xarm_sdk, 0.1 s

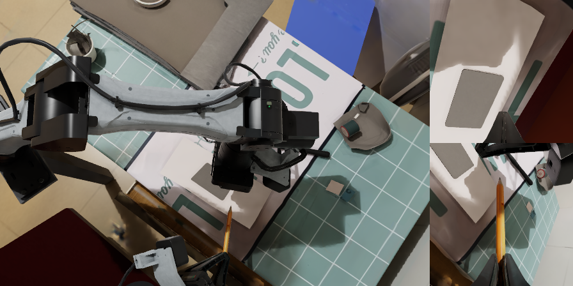R 212 -94 114, 79 18 -58, 61 -25 75, 7. L 297 6 61, -38 -24 -89, -61 -66 44, 0. Camera 253 -23 822, 9 13 -99, 81 -59 0
right.set_servo_cartesian([212.4, -93.5, 114.0, 127.6, -17.7, 89.3])
right.set_gripper_position(56)
left.set_servo_cartesian([297.1, 5.9, 61.3, 154.0, 5.5, -45.8])
left.set_gripper_position(0)

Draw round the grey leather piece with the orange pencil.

right.set_servo_cartesian([199.8, -81.7, 111.8, 125.6, -3.4, 96.1])
right.set_gripper_position(0)
left.set_servo_cartesian([297.0, 4.4, 51.5, 150.3, 5.3, -44.7])
